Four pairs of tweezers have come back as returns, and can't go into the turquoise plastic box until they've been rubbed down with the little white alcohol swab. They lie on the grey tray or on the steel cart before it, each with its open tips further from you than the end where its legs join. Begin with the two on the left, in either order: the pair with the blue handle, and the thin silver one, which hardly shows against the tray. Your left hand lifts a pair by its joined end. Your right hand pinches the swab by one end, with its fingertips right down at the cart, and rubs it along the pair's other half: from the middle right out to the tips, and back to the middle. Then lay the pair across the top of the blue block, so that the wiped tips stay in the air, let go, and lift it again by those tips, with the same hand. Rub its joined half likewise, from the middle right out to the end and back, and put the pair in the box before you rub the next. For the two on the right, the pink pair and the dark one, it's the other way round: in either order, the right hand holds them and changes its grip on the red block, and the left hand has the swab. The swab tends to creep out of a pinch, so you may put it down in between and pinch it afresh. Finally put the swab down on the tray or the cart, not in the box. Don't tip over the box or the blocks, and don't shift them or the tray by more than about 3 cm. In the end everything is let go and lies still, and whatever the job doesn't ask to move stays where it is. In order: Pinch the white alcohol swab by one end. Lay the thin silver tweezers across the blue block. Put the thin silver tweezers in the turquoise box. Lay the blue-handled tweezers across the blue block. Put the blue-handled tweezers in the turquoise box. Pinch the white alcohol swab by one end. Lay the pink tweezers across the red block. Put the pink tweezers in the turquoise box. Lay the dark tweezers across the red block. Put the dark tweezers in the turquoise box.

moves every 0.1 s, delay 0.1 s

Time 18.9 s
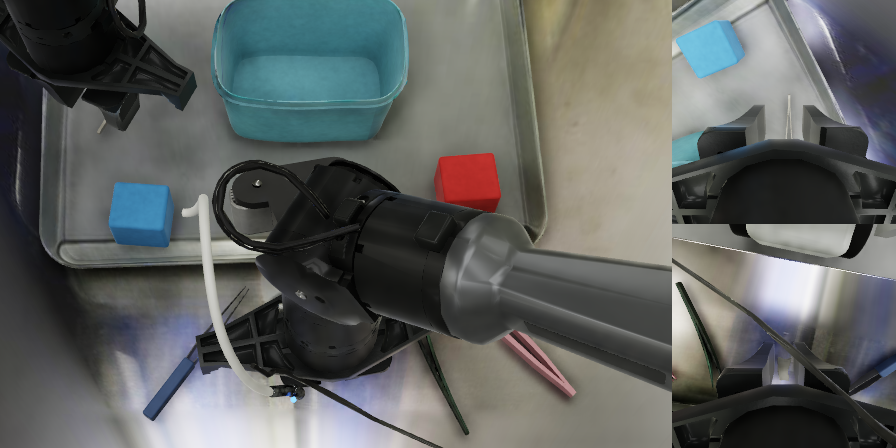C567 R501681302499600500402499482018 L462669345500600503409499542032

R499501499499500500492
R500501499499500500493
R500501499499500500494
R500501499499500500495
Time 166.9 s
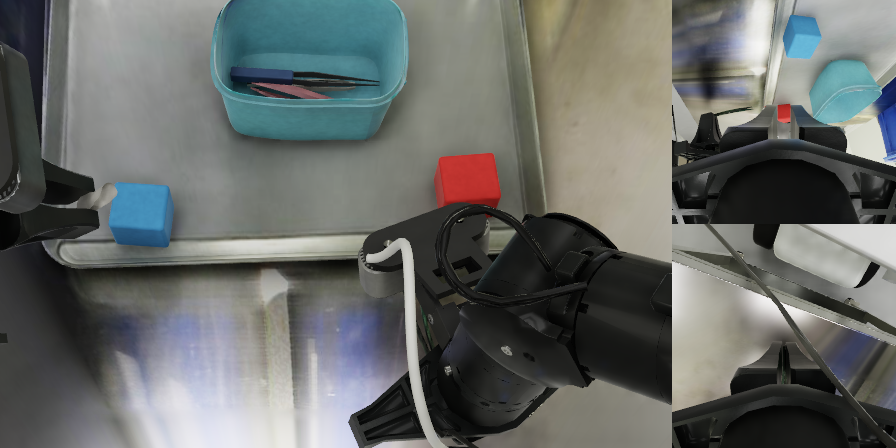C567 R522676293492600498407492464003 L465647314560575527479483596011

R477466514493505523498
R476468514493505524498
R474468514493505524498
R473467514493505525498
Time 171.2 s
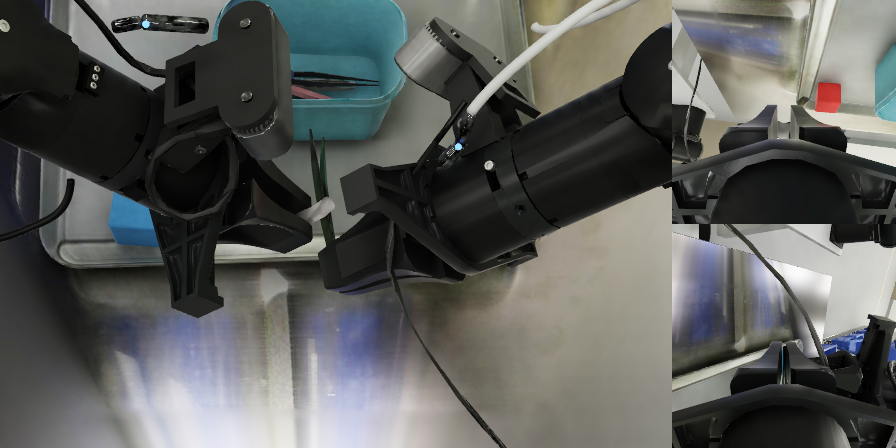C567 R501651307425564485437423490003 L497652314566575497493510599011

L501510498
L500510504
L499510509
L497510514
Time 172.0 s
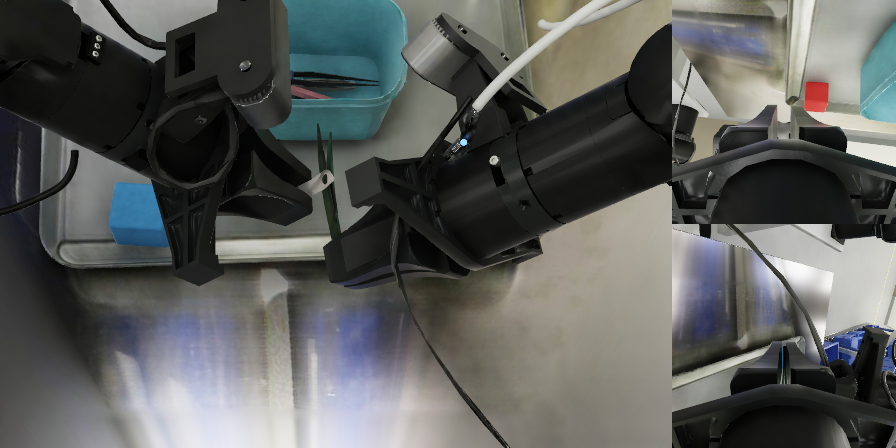C567 R501651308425564486436423491003 L496653319567574497493510599011

R499500498 L496508509
L496507508
L496507508
L496507506
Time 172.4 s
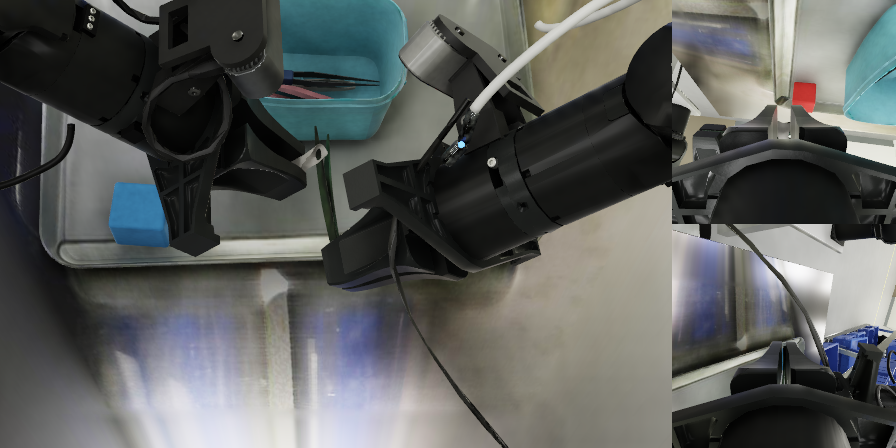C567 R501651308425564486436423491003 L495653323567574497492511599011

L496507505
L496506506
L496506507
L496506506
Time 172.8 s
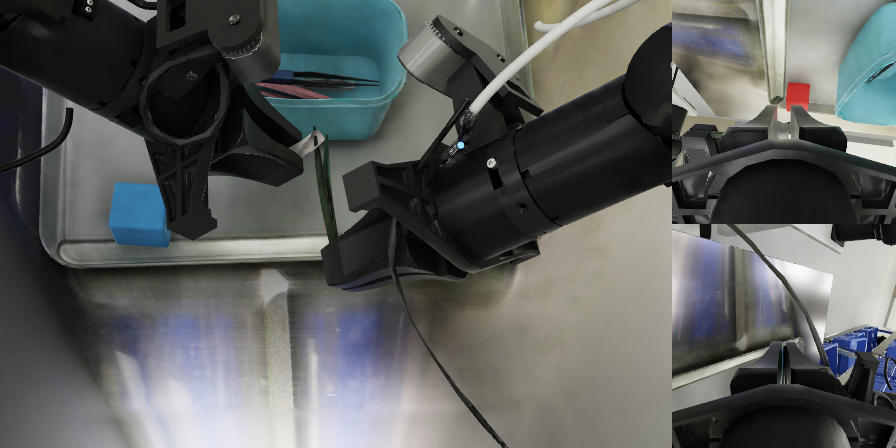C567 R501651308425564486436423490003 L495653326567574497492511599011

L497506503
L497506500
L498505499
L497505498
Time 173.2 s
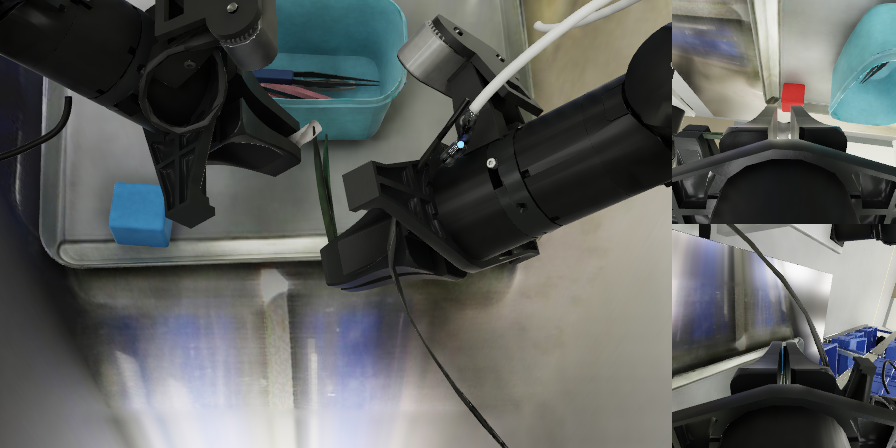C567 R501651308425564486437423490003 L494653328567574497492511599011

L500500500500500500500
L500500500
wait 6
L501500494499500501500
L502501488498500501500
L503501483
L504500479498500501500
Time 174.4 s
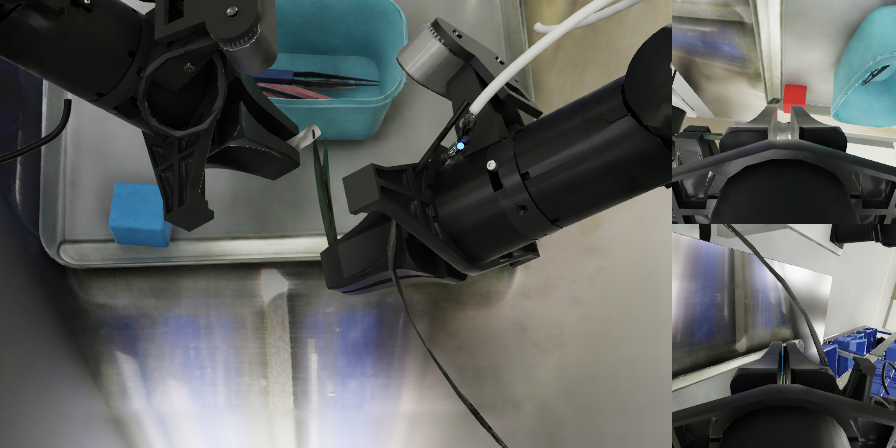C567 R501651307425564485437423490003 L494654327567574497492511599011

R500499502 L505499477
R500499502 L506498476
R500499502 L505499481
R500499502 L505499483
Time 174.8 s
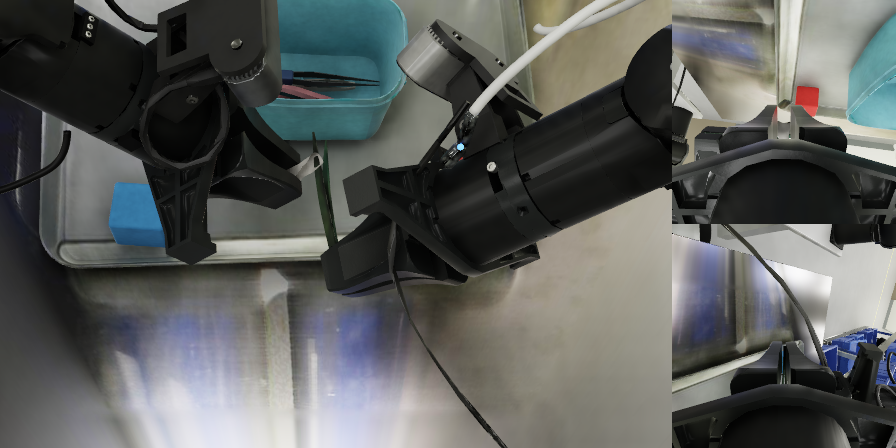C567 R501651307425564485437423491003 L495653322566575497492511599011

R500499502 L505500484
R500499502 L505500484
R500499502 L504500487
R500499502 L504500487
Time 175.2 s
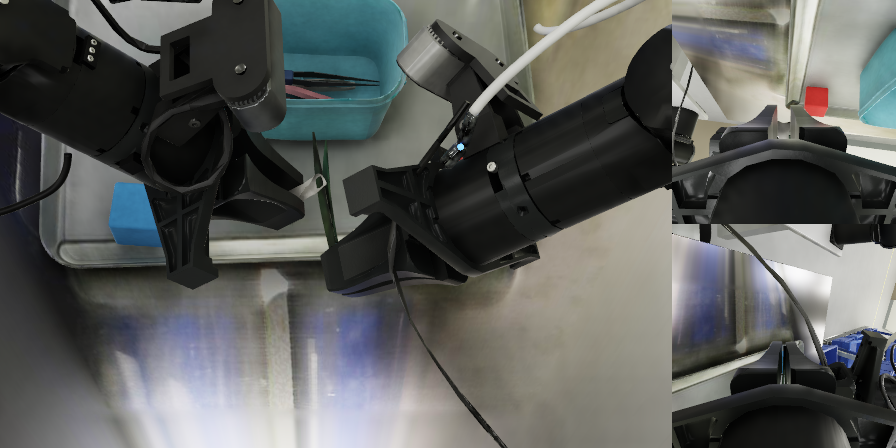C567 R501651307425564485437423491003 L495653318566575497492511599011

L504500487
L505500486
L505500488
L504500491
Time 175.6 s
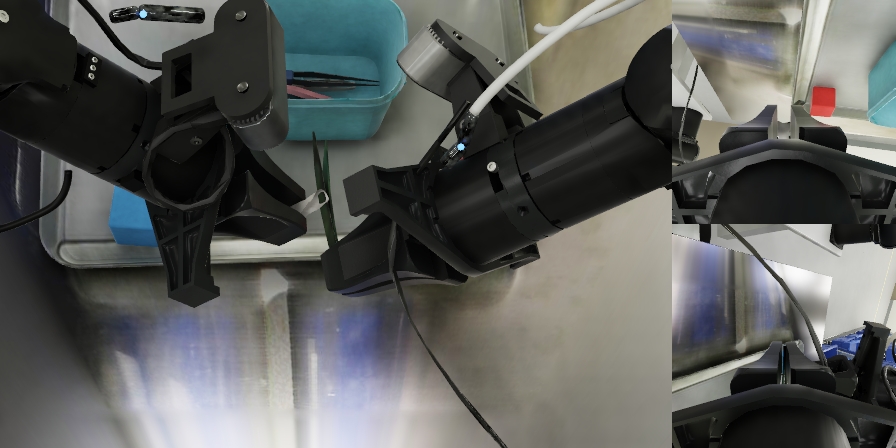C567 R501651307425564485437423491003 L496653316566575496492511599011

L503500493
L503500494
L503500494
L500500500500500500500
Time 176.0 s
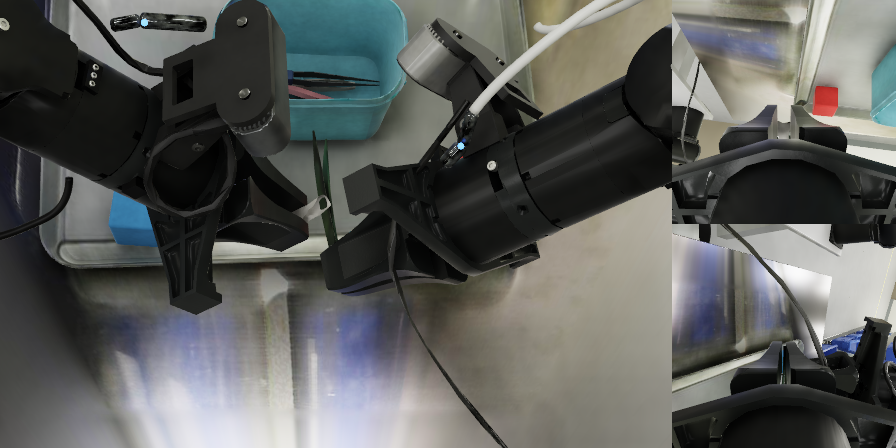C567 R501651307425564485437423491003 L496653315566575497492511599011

L500500500
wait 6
L491494500
L482487500
R504503502501500497498 L469486500
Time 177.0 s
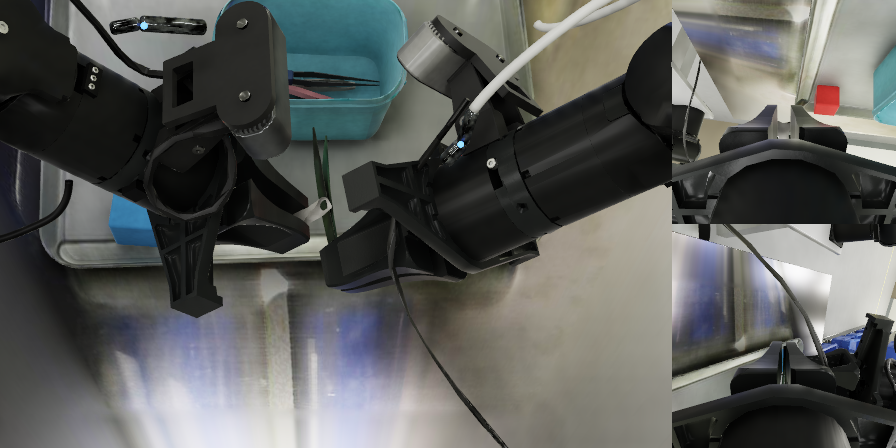C567 R501651308424564486437423490003 L496652314566575497492511599011

R508506503501500493498 L459487500
R509507503500501492498 L464491499
R514510506501501487498 L471493498
R519513509502501482498 L476495498
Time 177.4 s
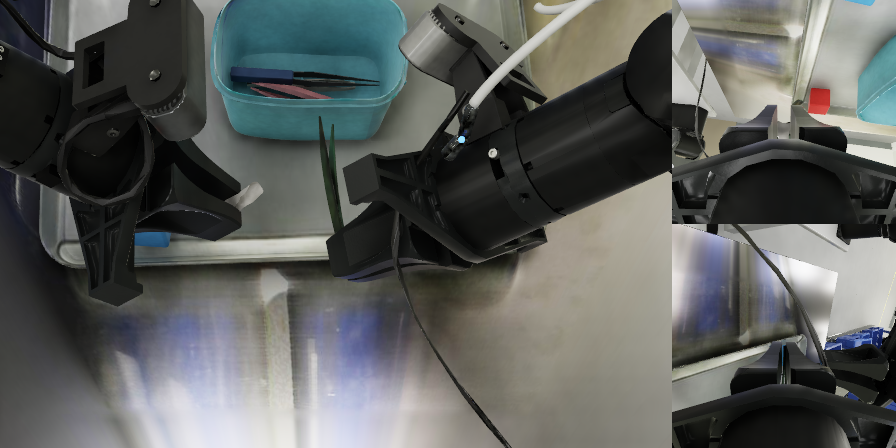C567 R502651309428568487433426489003 L485648314566575498491511599011

R523516511503501478498 L483497498
R526518511503501476498 L490499498
R527520511503501475498 L494500498
R528521512503502475498 L496500499
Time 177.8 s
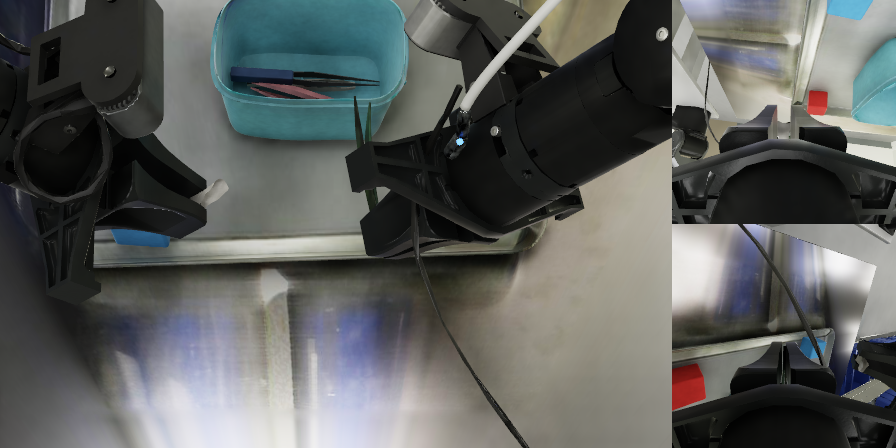C567 R509652314443582492420442485003 L481647314566575498491511599011

R529521514504502474498 L496500499
R529520515504502474498 L497500499
R529520516505502474498 L497500499
R529519516505502475498
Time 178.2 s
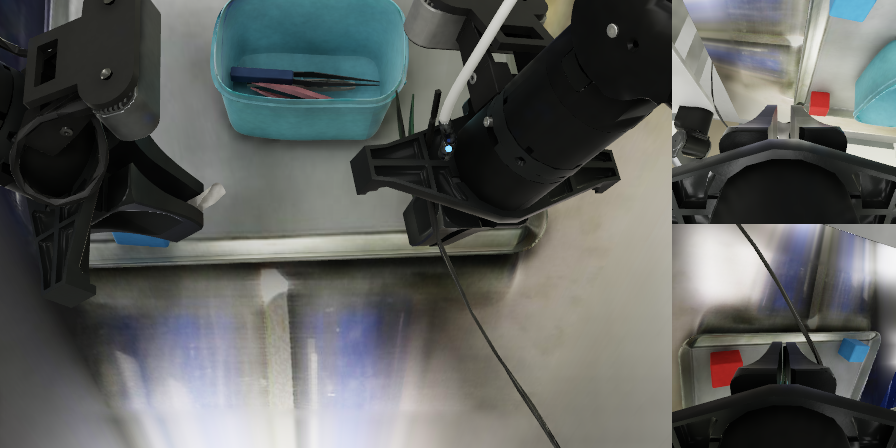C567 R516656317465593496408464483003 L481647314566575497492511599011

R523516513504501481498
R521516512504501483498
R520516511503501484498
R520516511503501484498
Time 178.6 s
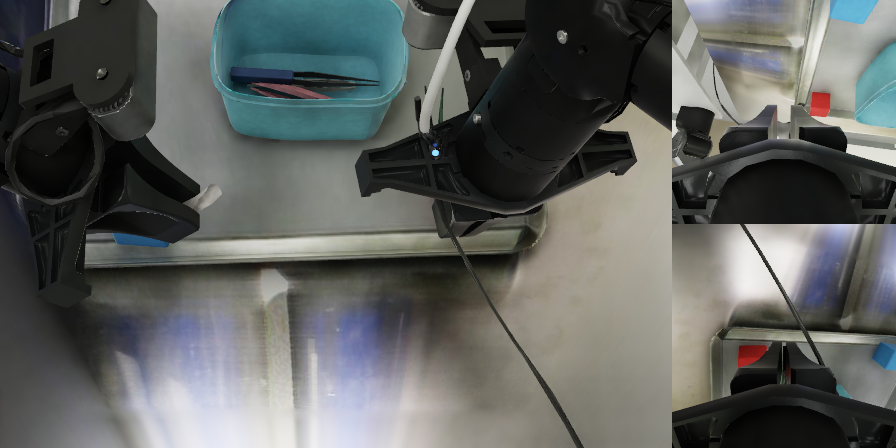C567 R521660320481598499403481483003 L480647313566575496492512599011

R519515511503500486498
R516511509503500489498
R514511507502500491498
R513512506502500491498
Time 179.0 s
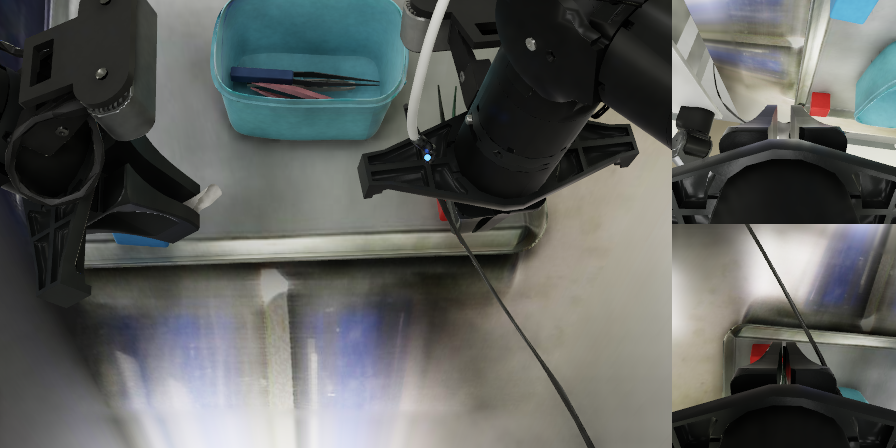C567 R523662322489599500402489484003 L480647313566575496492512599011

R513513506501500491498
R513514507501500491498
R513512507501500492498
R512509506502500492498
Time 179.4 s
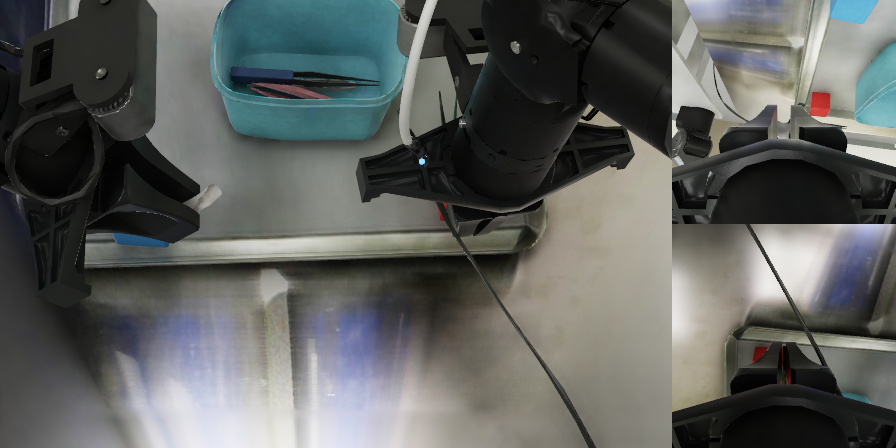C567 R524665322492600498402492484003 L480647313566575496492512599011

R512506505503500493498
R512505505503499494498
R512505505502499494498
R512505505502499494498
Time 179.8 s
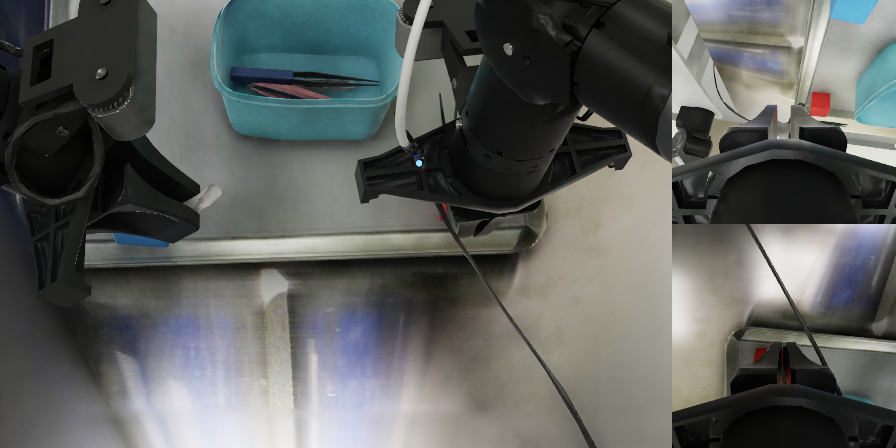C567 R524666322493600498402493484003 L480647313566575496492512599011

R511505504502499495498
R508504502501500496498
R505503500
R503503500
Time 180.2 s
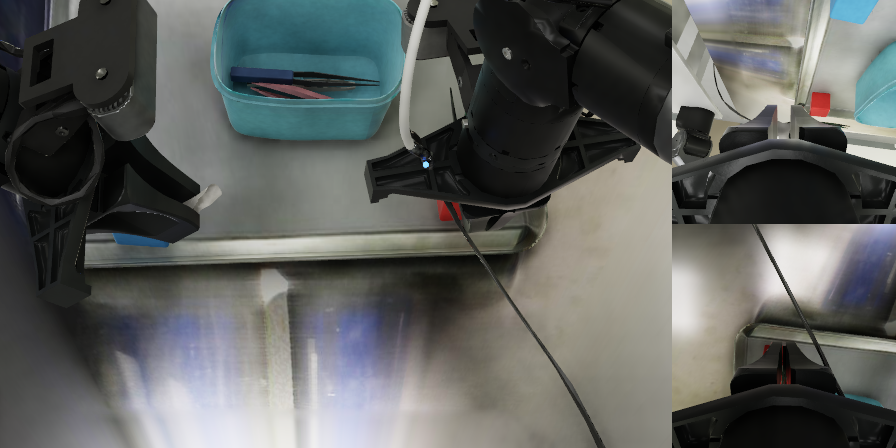C567 R526666324497600500401497483003 L480647313566575496492512599011

R501502499
hold
hold
hold
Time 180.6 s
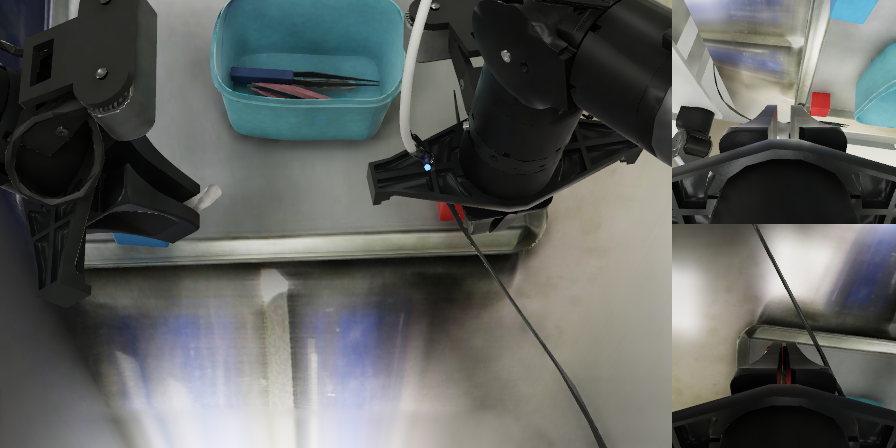C567 R527667324498600500401498483003 L480647313566575496492512599011

R500504500
R501507500
R501510500
R500510501
R499506503
R498503503
